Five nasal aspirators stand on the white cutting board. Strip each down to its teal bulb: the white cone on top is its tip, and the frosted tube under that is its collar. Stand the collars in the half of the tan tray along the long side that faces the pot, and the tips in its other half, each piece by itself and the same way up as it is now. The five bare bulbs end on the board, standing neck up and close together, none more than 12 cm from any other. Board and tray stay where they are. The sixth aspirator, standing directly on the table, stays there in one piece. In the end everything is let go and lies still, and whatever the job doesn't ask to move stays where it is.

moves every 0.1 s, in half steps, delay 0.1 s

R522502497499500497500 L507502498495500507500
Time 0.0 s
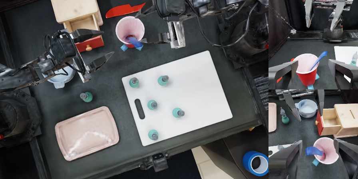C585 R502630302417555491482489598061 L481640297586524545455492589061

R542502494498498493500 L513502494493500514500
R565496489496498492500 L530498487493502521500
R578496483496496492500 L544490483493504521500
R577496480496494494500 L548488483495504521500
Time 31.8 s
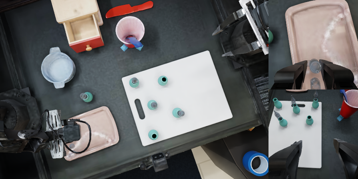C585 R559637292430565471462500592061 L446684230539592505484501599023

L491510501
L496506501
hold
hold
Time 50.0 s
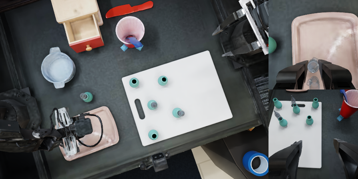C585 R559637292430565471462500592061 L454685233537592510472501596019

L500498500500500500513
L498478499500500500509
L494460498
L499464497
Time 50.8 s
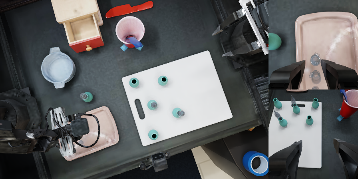C585 R559637292430565471462500592061 L451682234535593510471500596032

L512490496
L507492498
L504496499
hold
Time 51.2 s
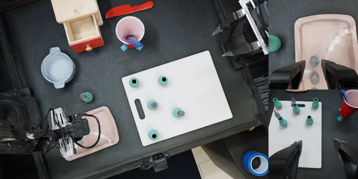C585 R559637292430565471462500592061 L452680233536593510472501596032

hold
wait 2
L501500498500500500479
L501500498500498500479
L500500500500498500488
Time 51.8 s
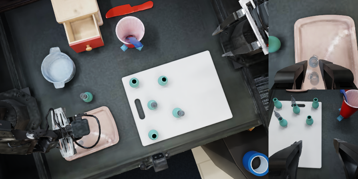C585 R559637292430565471462500592061 L453680233537592510472501596019

L499502502501500503493
L499500502502500501493
L498502499500500500492
L498492499
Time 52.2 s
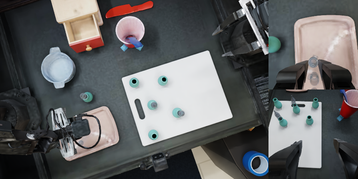C585 R559637292430565471462500592061 L453680233537592510472500596019

L498482499
L499472502
L502466501
L508478484
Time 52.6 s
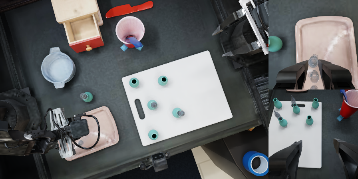C585 R559637292430565471462500592061 L452677233536593510472500596019

L512490466
L516514448
L518528447
L518534453
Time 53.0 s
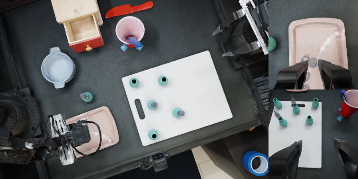C585 R559637292430565471462500592061 L455678226536593510471501596019

L513522469
L510520478
L508520484
L508522484
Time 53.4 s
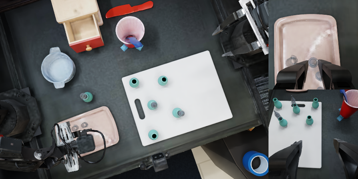C585 R559637292430565471462500592061 L456683222536593510471501596019

L505518485
L506514489
L503510492
L501512496
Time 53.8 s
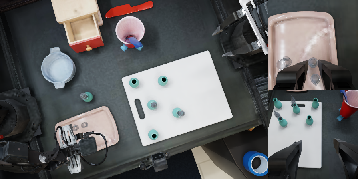C585 R559637292430565471462500592061 L457685220536593510471501596019

L503512497
L501516498
L500512500
L497508501
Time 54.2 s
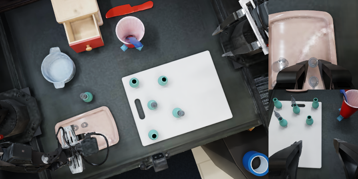C585 R559637292430565471462500592061 L458688219537592510472501596019

L496504501
L495502502
L495502502
L495502502
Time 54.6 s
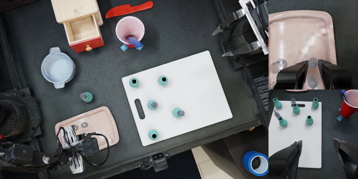C585 R559637292430565471462500592061 L458688219537592510472501596019

L495502502
L495502502
hold
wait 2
L500498500500500500525
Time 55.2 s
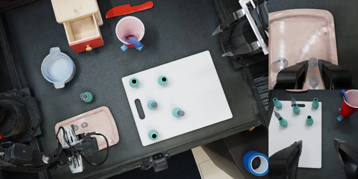C585 R559637292430565471462500592061 L458688219537592510472501596019

L500496500500500500525
L500480500500500500516
L500464500
L525450509
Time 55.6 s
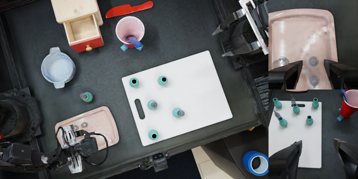C585 R559637292430565471462500592061 L457686219536593511472500596043

L548444519
L566446529499500497500
L572450536
L576452537497500497500
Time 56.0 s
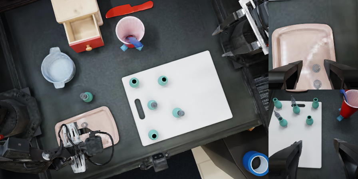C585 R559637292430565471462500592061 L465678223536593510475499597043

L553468523
L553470525498500499500
L562466528
L574462536499502497500
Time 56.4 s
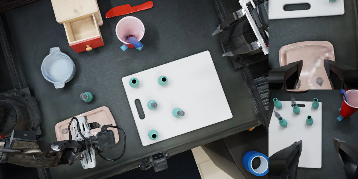C585 R559637292430565471462500592061 L473673228535593509477499597043

L555472530
L557470526
L566466529499502497500
L576460537499504497500
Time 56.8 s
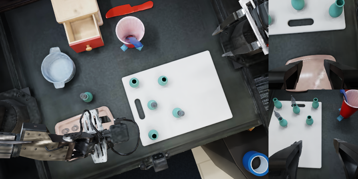C585 R559637292430565471462500592061 L483668233535593508478500598043

L557470530
L555470530
L567466532499502496500
L578460538499504496500
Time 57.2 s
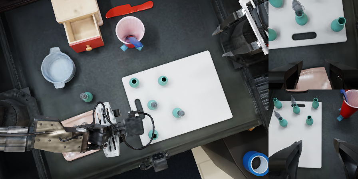C585 R559637292430565471462500592061 L492665238535593508480499598043

L557470530
L559470531
L567468534499502496500
L571464539499502496500
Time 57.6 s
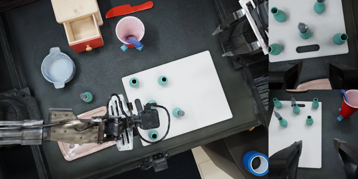C585 R559637292430565471462500592061 L501661243535593507482499598043

L555470532
L548474527498502495500
L547476523499502496500
L545478524
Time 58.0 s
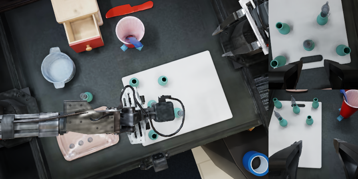C585 R559637292430565471462500592061 L509660247535594506484500599043

L539478522500502494500
L534478518500502494500
L526480517
L524482515
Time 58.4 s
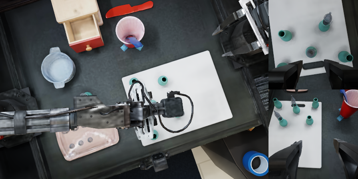C585 R559637292430565471462500592061 L513659249534594506484500599043

L523486512
L525488513500500494500
L524488515500500494500
L521486514500500494500
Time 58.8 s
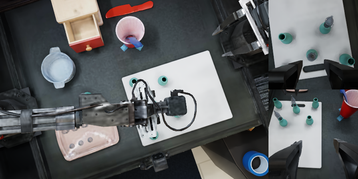C585 R559637292430565471462500592061 L515661250534594506485500599043

L517480512498500493500
L514478509498500493500
L514478509500500494500
L513480506500500494500
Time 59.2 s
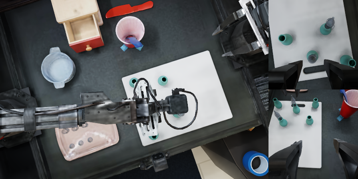C585 R559637292430565471462500592061 L516661251534594505485500599043

L513480506500500494500
L508484507
L506488506
L503490503
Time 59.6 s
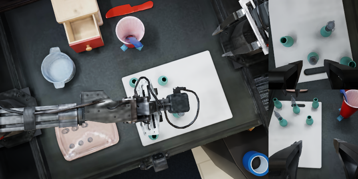C585 R559637292430565471462500592061 L517659252536593505485500599043

L502492501
L501492498
L501494498
L501494498
L501494498
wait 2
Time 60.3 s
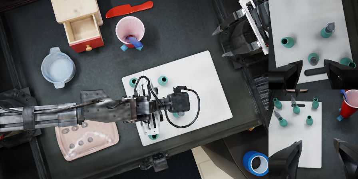C585 R559637292430565471462500592061 L517659252537593505485501599043

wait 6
L500518500
L500538500
L496552499
L494560500
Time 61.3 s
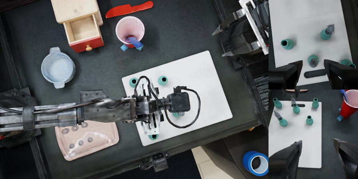C585 R559637292430565471462500592061 L518660252539592505485501599043

L492560499
L492554499500500506500
L492548499500500506500
L491544497500500506500
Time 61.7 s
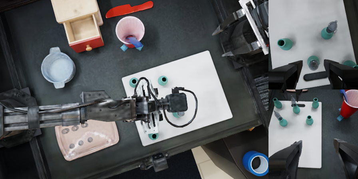C585 R559637292430565471462500592061 L518665252539592505485501599043

L492542499
L492544499
L490544499500500506500
L490540499498500506500
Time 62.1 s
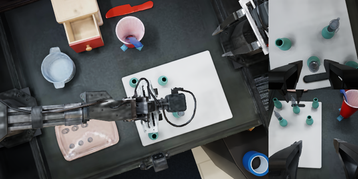C585 R559637292430565471462500592061 L518668252539592506485500599043

L490534499500500506500
L491530497500500506500
L490528499500498506500
L491526497498498506500
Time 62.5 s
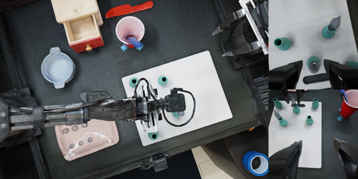C585 R559637292430565471462500592061 L518669252540592506485500599043

L490526499498500506500
L494520498
L496512499
L499506497
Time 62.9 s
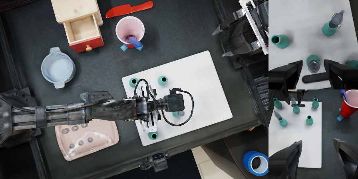C585 R559637292430565471462500592061 L518672252538593505485501599043

L498504499
hold
hold
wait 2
L500498500500498500468
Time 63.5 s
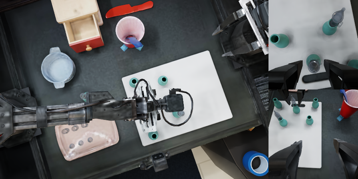C585 R559637292430565471462500592061 L517672252537593505485501599043

L500498500500498500468
L500498500500500500480
L500500500500500500488
L501500503500498500488
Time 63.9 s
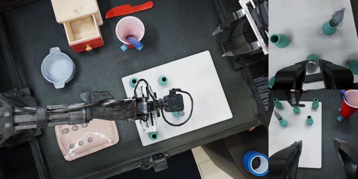C585 R559637292430565471462500592061 L517672252537593505485501599023

L500498500500500500489
L500488500
L501478503
L502452501
L504430501
L489432494
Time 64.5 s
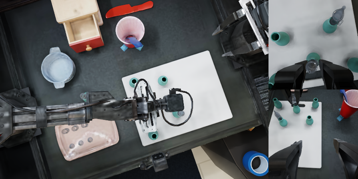C585 R559637292430565471462500592061 L516671252535594505485500599023

L472448490
L448474484
L432494476
L434500477
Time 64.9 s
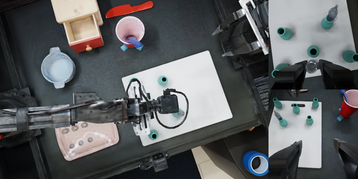C585 R559637292430565471462500592061 L508665250536593505485500599023

L431506478
L429510480
L429510480
L429516480
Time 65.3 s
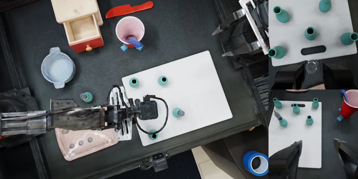C585 R559637292430565471462500592061 L496667246536593505485501599023

L425522478
L427522479
L429524480
L428528477
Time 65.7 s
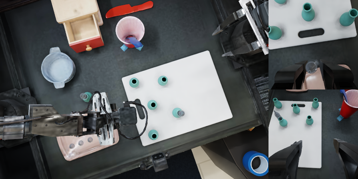C585 R559637292430565471462500592061 L483671242537593505485501599023

L429530480
L433534481
L438534483
L446532484
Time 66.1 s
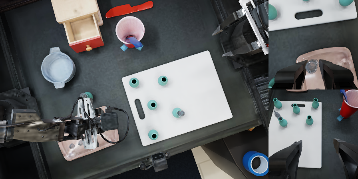C585 R559637292430565471462500592061 L471676239538593505484501599023

L463522489
L471522492
L475526493
L477524494
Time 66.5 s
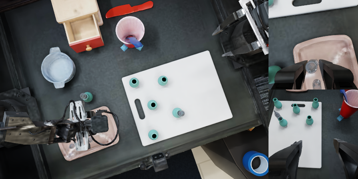C585 R559637292430565471462500592061 L466679237538592505484501599023

L480522495
L482520496
L488514498
L490516499
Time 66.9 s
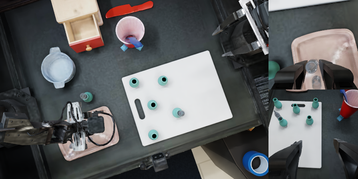C585 R559637292430565471462500592061 L463682236538592505485501599023

L492520497
L492524499
L492522499
L494516500
